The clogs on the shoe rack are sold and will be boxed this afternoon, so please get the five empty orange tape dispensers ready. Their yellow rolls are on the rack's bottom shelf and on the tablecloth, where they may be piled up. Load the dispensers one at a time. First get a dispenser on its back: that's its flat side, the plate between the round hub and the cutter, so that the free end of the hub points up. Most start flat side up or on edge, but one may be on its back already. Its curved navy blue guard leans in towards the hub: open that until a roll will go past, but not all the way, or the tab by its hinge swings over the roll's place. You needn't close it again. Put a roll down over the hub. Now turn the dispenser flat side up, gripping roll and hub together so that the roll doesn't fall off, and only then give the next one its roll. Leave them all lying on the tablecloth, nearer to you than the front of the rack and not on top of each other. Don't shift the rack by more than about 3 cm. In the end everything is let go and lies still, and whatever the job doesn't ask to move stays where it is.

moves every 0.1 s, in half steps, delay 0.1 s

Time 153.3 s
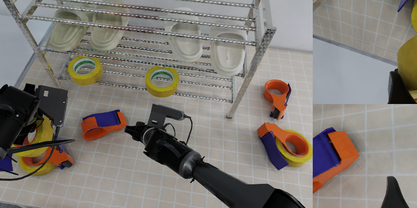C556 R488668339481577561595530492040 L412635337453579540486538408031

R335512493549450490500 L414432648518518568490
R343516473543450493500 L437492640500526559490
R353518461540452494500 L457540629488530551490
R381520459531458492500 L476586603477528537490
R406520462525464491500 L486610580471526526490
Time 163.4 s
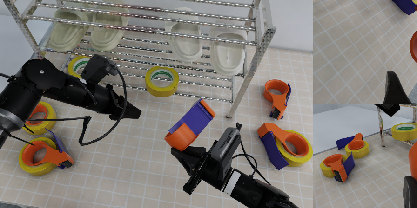C556 R513633307419513558559512580009 L492621326578562506550444434036

R510492471518494498492 L568526474448496454500
R506492480516494497492 L554538487455496460500
R501494485514494497492 L542536493464494466500
R499496486512494498492 L529526500474494475500
R497498486511494496492 L521518502482494481500
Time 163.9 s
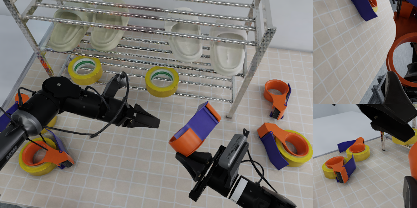C556 R515632305419510558559510580009 L502626322591541494534417455036

R497498486511494496492 L515514503485494487500
R498498488511494496492 L511512502488496490500
R498498488511494496492 L507510503493496493500
R498498488511494496492 L505508503495498495500
R498498488511494496492 L503506504
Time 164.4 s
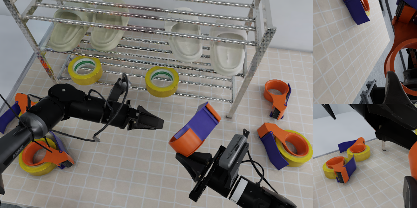C556 R515632305419510558559510580009 L504627322593535494530413460036

R498498488511494496492 L502506502
R496498489509496496492 L502506502
R496500493505496497492 L502506502
R499500494 L502506502
R497500496 L502506502
